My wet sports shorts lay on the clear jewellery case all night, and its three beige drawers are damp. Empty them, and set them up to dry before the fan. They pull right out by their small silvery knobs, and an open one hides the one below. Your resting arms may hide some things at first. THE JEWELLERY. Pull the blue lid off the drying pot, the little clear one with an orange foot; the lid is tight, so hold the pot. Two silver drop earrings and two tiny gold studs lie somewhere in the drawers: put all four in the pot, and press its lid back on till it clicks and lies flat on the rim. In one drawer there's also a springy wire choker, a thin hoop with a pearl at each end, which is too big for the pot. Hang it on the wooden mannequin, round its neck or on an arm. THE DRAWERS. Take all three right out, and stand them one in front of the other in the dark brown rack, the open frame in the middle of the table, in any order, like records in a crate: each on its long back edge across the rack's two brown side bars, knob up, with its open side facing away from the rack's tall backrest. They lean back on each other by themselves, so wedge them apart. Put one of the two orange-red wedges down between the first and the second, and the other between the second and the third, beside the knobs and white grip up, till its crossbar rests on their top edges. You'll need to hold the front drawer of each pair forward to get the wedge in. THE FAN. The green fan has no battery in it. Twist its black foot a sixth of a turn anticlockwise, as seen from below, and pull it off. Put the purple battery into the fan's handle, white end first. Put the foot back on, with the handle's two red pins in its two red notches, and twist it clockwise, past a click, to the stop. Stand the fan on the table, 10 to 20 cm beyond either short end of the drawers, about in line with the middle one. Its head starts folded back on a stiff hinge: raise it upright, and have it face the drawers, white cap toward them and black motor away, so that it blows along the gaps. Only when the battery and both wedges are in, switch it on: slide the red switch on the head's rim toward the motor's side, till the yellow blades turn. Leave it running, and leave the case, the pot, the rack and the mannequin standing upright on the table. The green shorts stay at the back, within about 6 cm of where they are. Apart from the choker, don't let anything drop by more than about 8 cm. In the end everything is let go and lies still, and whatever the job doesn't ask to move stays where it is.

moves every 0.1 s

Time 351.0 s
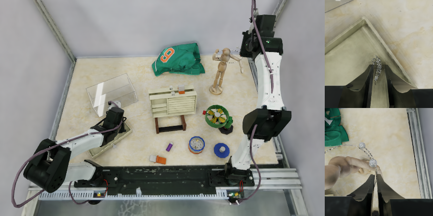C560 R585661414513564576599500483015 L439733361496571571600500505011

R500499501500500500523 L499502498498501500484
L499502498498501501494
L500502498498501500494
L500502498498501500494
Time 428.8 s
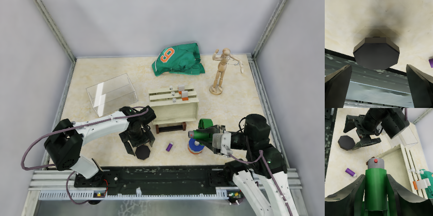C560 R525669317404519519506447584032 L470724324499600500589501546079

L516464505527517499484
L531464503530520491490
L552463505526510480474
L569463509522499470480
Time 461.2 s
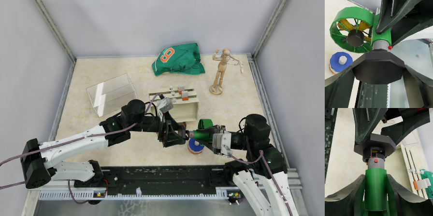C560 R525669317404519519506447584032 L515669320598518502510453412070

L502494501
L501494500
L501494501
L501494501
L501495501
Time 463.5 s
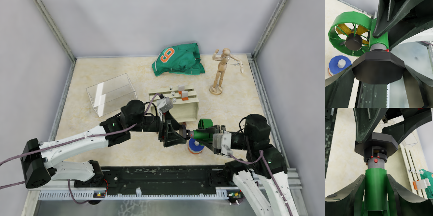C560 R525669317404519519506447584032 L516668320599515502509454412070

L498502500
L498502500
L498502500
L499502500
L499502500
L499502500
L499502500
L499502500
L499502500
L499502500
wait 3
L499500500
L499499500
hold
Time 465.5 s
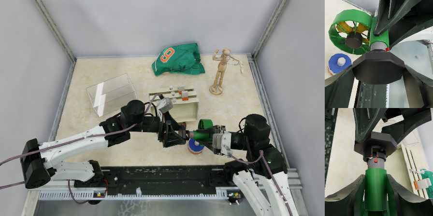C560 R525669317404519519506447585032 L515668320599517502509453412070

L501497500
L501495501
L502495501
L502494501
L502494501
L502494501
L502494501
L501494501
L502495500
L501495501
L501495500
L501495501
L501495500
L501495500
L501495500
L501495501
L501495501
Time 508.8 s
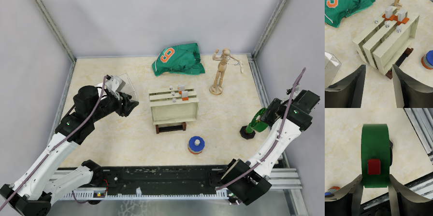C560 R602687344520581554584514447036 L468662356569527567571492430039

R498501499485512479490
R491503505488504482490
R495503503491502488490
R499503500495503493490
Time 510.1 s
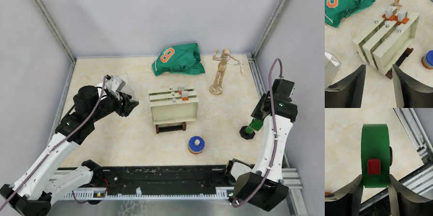C560 R600687345534584543582496443036 L468662356569527567571492430039

R486477511504488505490
R468477528504477501490
R458476541506472500490
R457477549508470499490
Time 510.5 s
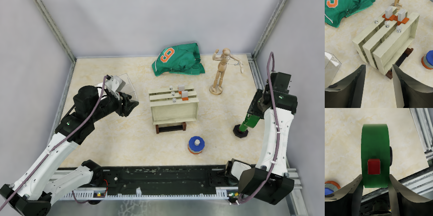C560 R591685351522587545591498459036 L468662356569527567571492430039

R460479551508470499490
R466481552509471499490
R469482555510471498490
R472484558512472499490
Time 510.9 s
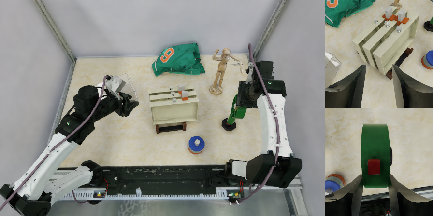C560 R580686363507589546599499485036 L468662356569527567571492430039

R472484559512473500490
R477484555512478500490
R480486550511482500490
R485486536511487501490
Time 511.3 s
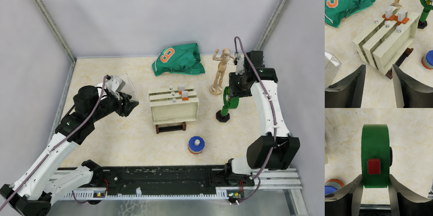C560 R574686375499588548600500503036 L468662356569527567571492430039

R490486524510491501490
R493486516509494501490
R494486513508495501490
R494486513508495501490
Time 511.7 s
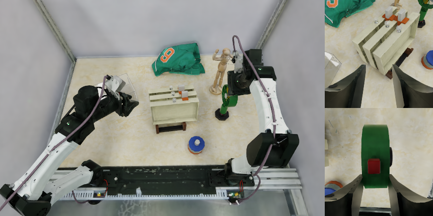C560 R573686377497587549600500506036 L468662356569527567571492430039

R494486513508495501490
R494486512508496501490
R496487510507497501490
R498488507506499500490
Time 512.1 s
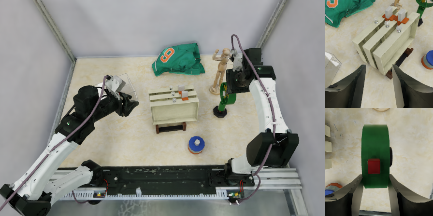C560 R571685379494585552600501510036 L468662356569527567571492430039

R501491504504500500490
R501495501
R501497499
R501498498
R501498498
R501498498
R501498498
R501498498
R501498498
R501498498
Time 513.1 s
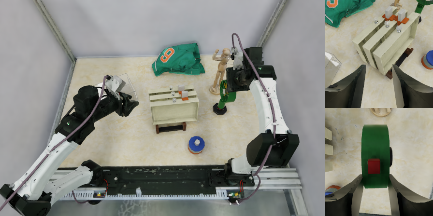C560 R571683380494584554599500510036 L468662356569527567571492430039

R501499498
hold
R501501499
R501502499
R501502499
R501502499
R501505499500500500490
R501509498501500500490
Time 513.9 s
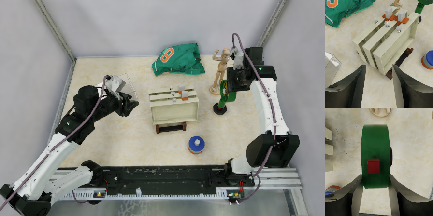C560 R571683380494583555599500510036 L468662356569527567571492430039

R501511500503500499490
R501514502504501499490
R501514503504501499490
R500513504503500499490
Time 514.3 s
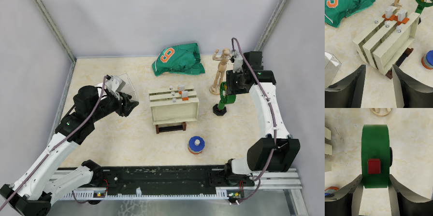C560 R571685379494582557599500510036 L468662356569527567571492430039

R500512502
R500511502
R500509502
R500507503
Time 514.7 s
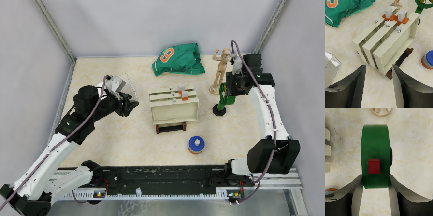C560 R571687379494582558599500510036 L468662356569527567571492430039

R500507503
R500507502
R500507502500500499527
R500506501500500500527
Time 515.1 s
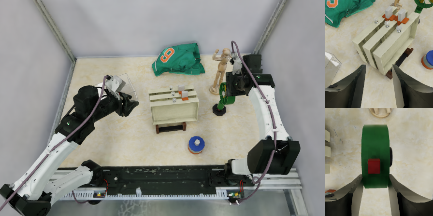C560 R571686380494580560599499510048 L468662356569527567571492430039

R500506501500500500526
R499510496497500500500
R499512494494500500500
R499510494495500500500
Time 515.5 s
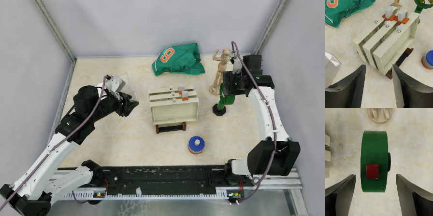C560 R571686381495578562599499510062 L468662356569527567571492430039

R499508495495500500500
R499508495495500500500
R500507495496500500500
R500506496496500500500
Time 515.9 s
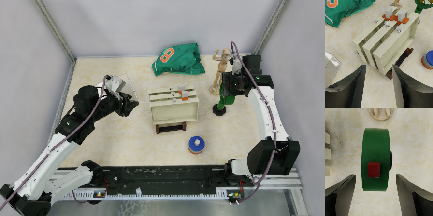C560 R571687380494580560599499511062 L468662356569527567571492430039

R501504498
R501503499
hold
R501498501
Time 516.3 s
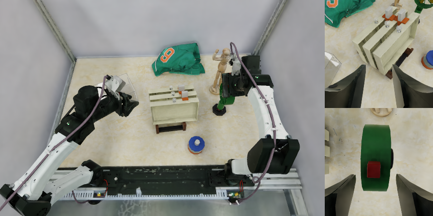C560 R571689379494582558599500511062 L468662356569527567571492430039

R500497501
R500497501
R501497501
R500497501
R500497501
R500497501
R500497501
R500497501
R500497501
R500498501
R500498501
R500498501
R500498501
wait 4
R501491494
R502482488
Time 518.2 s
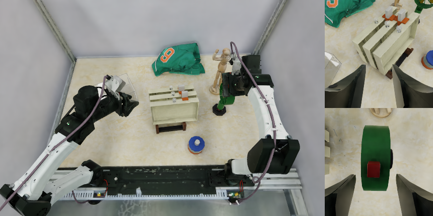C560 R571688379494581558599499511062 L468662356569527567571492430039

R501475479499500501500
R500472471497500503500
R494468484493498520500
R488466501490496538500
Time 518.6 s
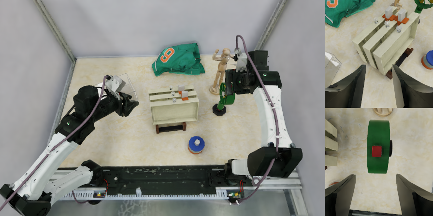C560 R571675376490580559599505510062 L468662356569527567571492430039

R501473518490499539500
R509488524489501533500
R501500509490500523500
R494500499493499515500
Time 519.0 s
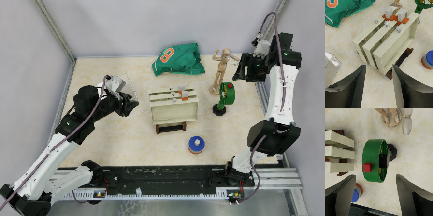C560 R578670385472578556595530505062 L468662356569527567571492430039

R488500491495498511500
R490499493497498508500
R492500495498499507500
R494502496498499506500
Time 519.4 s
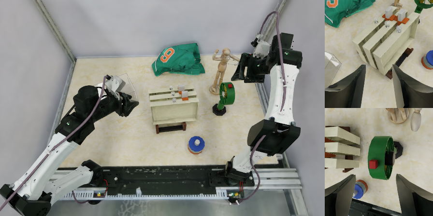C560 R576669384468578554594534506062 L468662356569527567571492430039

R495502497498500505500
R496503498498500503500
R499503499
R500503499
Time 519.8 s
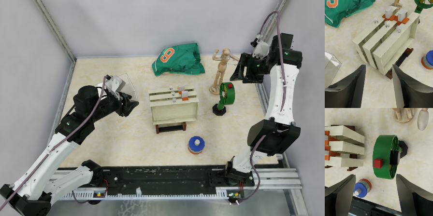C560 R574669383465577553592537507062 L468662356569527567571492430039

R501503499
R501503500
R501503500
R502503500
R501503500
R501502500
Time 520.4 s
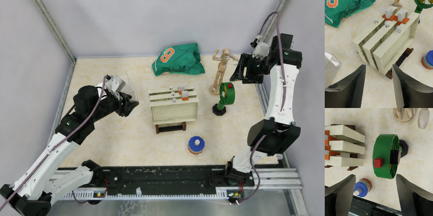C560 R574669383465577553592538506062 L468662356569527567571492430039

R501502501
hold
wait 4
R499509503
R498516505
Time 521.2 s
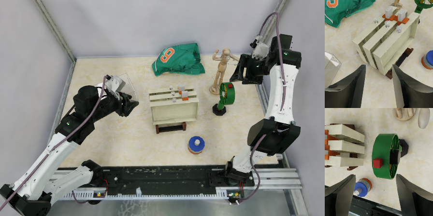C560 R574672383464578551592539505062 L468662356569527567571492430039

R498516505
R499509508505500498500
R499503511508500497500
R498502511508500497500
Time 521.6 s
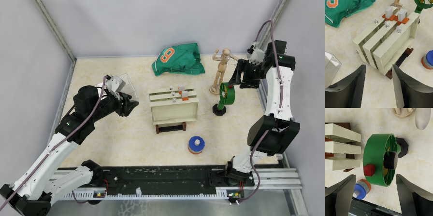C560 R574679384464579549592540503062 L468662356569527567571492430039

R497497509508499496500
R496493506508499496500
R495493503507499497500
R495495500506499498500
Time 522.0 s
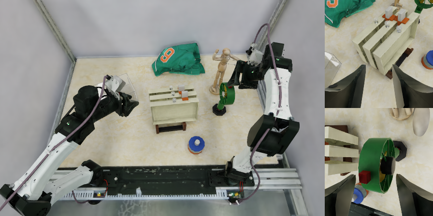C560 R574682385465579550592539504062 L468662356569527567571492430039

R496496499505499498500
R496495499505499498500
R496492500505499498500
R496489501506499498500
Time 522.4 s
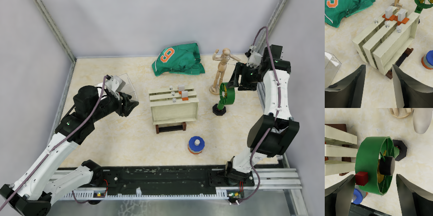C560 R574684385465579550592539503062 L468662356569527567571492430039

R496488501506499498500
R496488501505499498500
R496488500505499498500
R496489500505499498500
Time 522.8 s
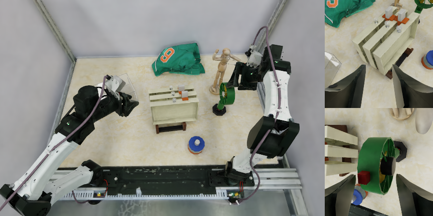C560 R574683385465578552592538505062 L468662356569527567571492430039

R497492501503499498500
R499497501
R501502501
R502502501
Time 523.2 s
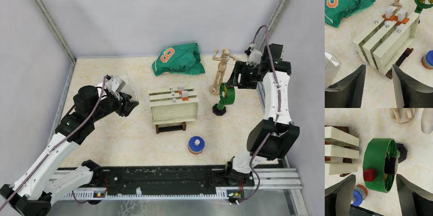C560 R573681385466577554593537507062 L468662356569527567571492430039

R501502501
R501502501
R501502501
R501502501
R501502501
hold
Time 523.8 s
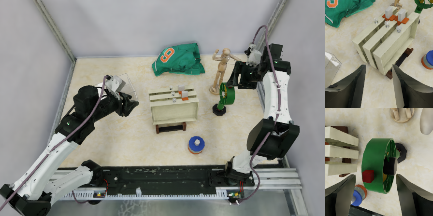C560 R573681385466577553593537506062 L468662356569527567571492430039

hold
hold
hold
hold
hold
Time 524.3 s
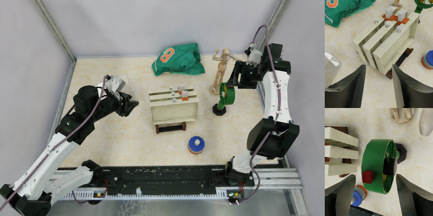C560 R573681385466577553593537506062 L468662356569527567571492430039

R500500499500500500460
R500500499500500500460
R500500499500500500460
R500500499500500500485
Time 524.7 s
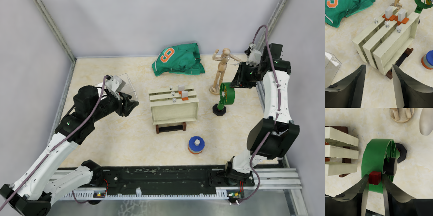C560 R573681385466578553593537506019 L468662356569527567571492430039

R500500500500500500489
R500500500500500500491
R500500500500500500491
R500500500500500500491
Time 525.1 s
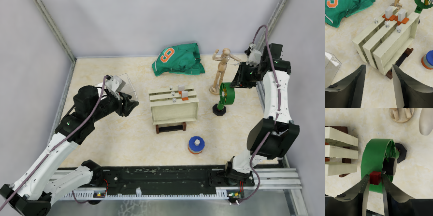C560 R573681385466578553593537506019 L468662356569527567571492430039

hold
hold
hold
hold
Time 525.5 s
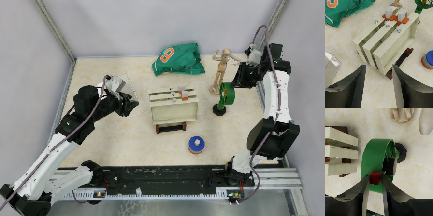C560 R573681385466578553593537506019 L468662356569527567571492430039

hold
R500500500500500501522
R499500500500500501522
R499500500500500501519
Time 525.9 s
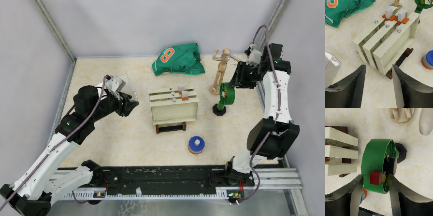C560 R573681385466578553593537506039 L468662356569527567571492430039

hold
hold
hold
hold
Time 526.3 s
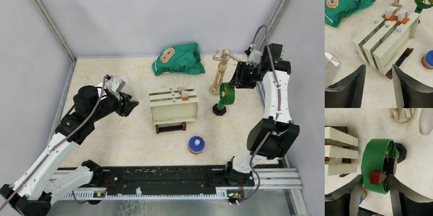C560 R573681385466578553593537506040 L468662356569527567571492430039

R499492497
R498485494498500501500
R499475491
R500469490498499501500
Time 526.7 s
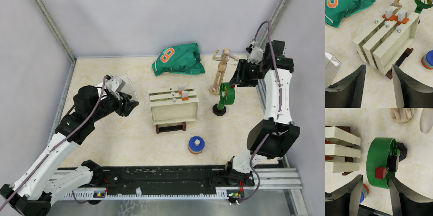C560 R573676384466577554593536506040 L468662356569527567571492430039

R503469485497498501500
R505469481496498502500
R508471483497499501500
R509472486499499500500
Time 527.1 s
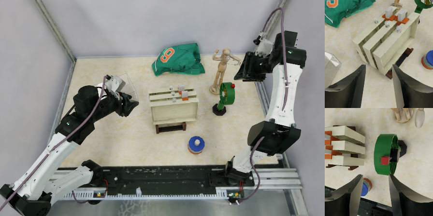C560 R575664382466576555593537506040 L468662356569527567571492430039

R504484490
R502495492
R499503494497498501500
R500504497497498501500
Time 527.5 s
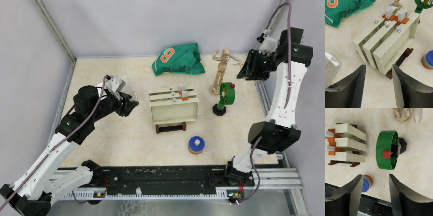C560 R576660380466577554593537506040 L468662356569527567571492430039

R501502499
hold
hold
hold
